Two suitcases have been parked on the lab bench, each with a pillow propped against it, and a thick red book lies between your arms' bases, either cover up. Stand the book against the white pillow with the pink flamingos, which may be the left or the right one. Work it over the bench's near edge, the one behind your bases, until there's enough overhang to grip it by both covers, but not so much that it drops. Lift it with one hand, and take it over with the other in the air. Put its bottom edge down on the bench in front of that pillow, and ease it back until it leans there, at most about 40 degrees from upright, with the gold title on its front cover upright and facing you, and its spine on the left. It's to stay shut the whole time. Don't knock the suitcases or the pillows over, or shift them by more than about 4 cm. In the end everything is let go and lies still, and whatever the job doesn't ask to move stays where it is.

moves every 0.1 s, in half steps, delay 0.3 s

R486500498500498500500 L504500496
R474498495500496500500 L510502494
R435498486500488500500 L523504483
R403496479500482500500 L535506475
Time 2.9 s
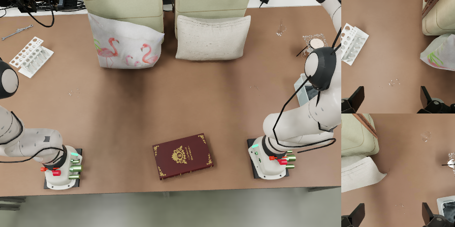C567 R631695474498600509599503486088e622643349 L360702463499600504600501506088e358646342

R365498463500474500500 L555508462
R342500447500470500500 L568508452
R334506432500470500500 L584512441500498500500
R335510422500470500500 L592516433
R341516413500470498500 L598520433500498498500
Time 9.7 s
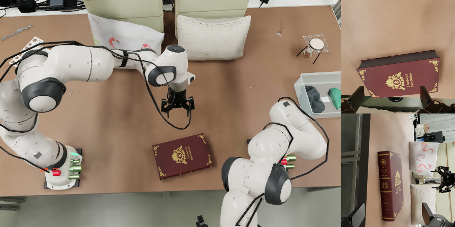C567 R525778252469525592499403526088e563695279 L506763358504592461600499508088e397659349

R497550516514502500500 L476664509554490508500
R495558518516502499500 L480658505546492506500
R495566520518502499500 L488638498528496503500
R495572522520504501500 L496624494518498501500
R495572520520504501500 L505586478510500502500
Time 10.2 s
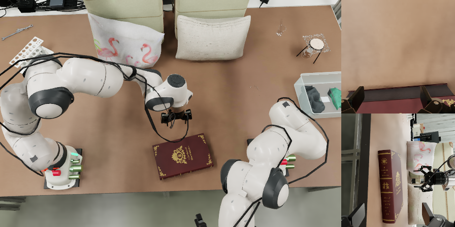C567 R524784255469519593499402520088e563700277 L504790359501599490599500514088e403662345

R497570520520504501500 L513554462508502500500
R497562516516504499500 L516522455506502500500
R498554512514504500500 L519502457506502500500
R498542508510504500500 L519494469508502500500
R498534506508504500500 L517494479508502500500
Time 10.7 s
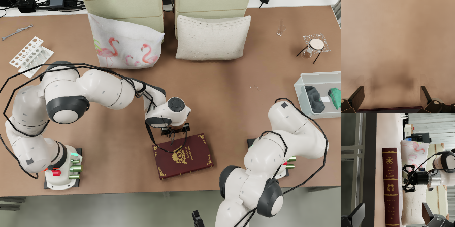C567 R522797260470507595500400507088e564713273 L504810351500600497599500516088e412669344

R500524504506504500500 L519496483506502500500
R500518502 L523496477504504500500
R502512502 L527496471504506502500
R502508500 L529498467504506502500
R502506500 L527500461504506502500
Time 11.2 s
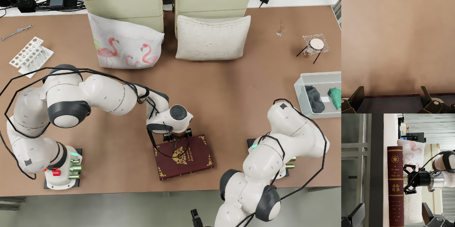C567 R522804262471500596501400500088e566722270 L506810345501600498599499517088e414669341

R502504500 L523502457504506504500
R502504500 L516502453504506504500
R502506502 L514504451504506504500
R502506502 L514504449502506504500
R502504500 L512504448502506504500
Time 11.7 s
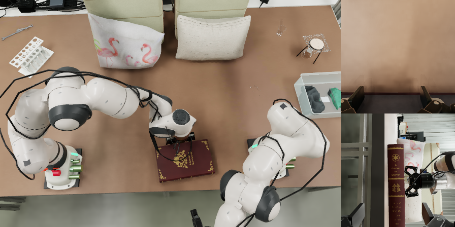C567 R522804262472500596501400500088e566723270 L510809340502600499599498515088e415670339

L512504448502504504500
L512504446502504504500
L512504444502504506500
L510506442502506506500
L512504442502506504500
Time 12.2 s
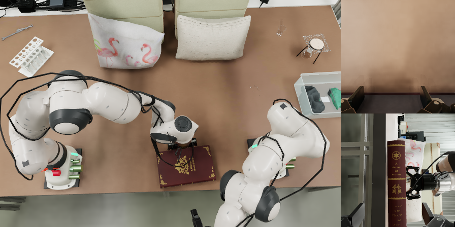C567 R522805262472500596500400500088e566724270 L512809333502600499599498514088e417670336

L510504442502506504500
L510504442502504504500
L510504442502504504500
L510504442502504504500
L508506442502504504500
